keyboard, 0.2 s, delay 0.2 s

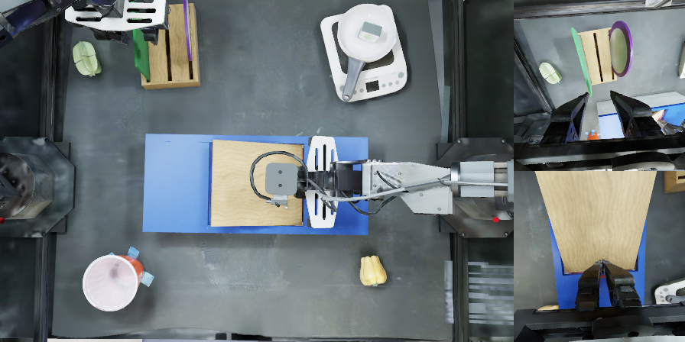R 75 749 23, -43 90 1, 2 0 100, 0. L -194 678 269, 9 100 4, 99 -8 -6, 40. Camera 848, 1 100 6, 100 -1 0

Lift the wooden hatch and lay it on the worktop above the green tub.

R> a1 L> d23 r1 s37 k8 e7 l11 x5
